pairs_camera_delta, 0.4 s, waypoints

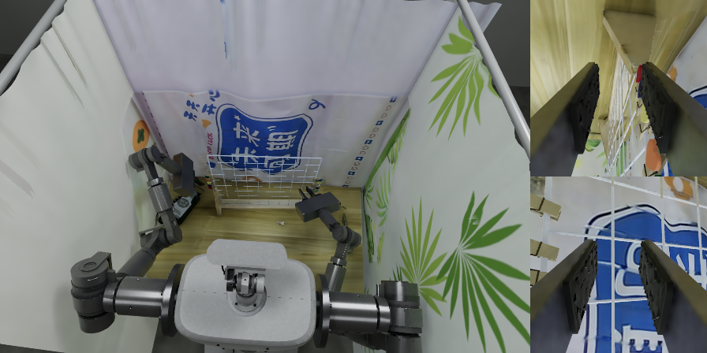R 176 64 1452, -32 -47 82, -94 29 -20, 27. L -286 49 1437, 38 42 82, -13 -86 50, 27. Camera 1514, 2 -53 -85

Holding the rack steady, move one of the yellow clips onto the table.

R: position x=-9 y=-17 z=+12 rotation rx=-0.4 ry=-0.1 rz=-0.5 grip=-27 | L: position x=+17 y=-23 z=+14 rotation rx=+0.4 ry=+2.8 rz=-1.7 grip=-1
